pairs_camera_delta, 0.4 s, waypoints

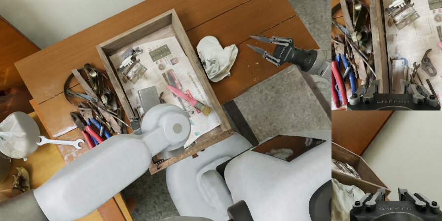R 269 -218 795, -93 -34 9, 26 -84 -47, 24. L -76 26 789, -25 -4 97, 93 -28 23, 39. Camera 906, 0 -17 -99

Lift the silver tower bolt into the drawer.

R: position x=-43 y=+6 z=-1 rotation rx=+11.1 ry=-2.9 rz=-7.5 grip=-1 | L: position x=+18 y=+11 z=+32 rotation rx=-4.4 ry=-0.2 rz=-0.9 grip=-1
